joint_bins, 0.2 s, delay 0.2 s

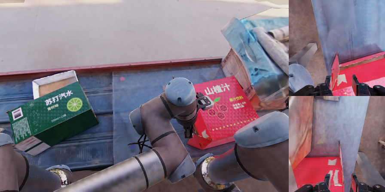R joints 26 -88 99 -85 -84 -162, 327 -618 241, -3 31 -95, -99 -13 -1, 42. L joints 21 -88 102 -119 -96 29, 301 -178 278, 0 -29 -96, 99 -13 4, 42. Camera 60 25 995, 48 -4 -87, -8 -100 0

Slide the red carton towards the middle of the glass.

130 130 131 123 125 123 124 127 134 123 129 126 136 92
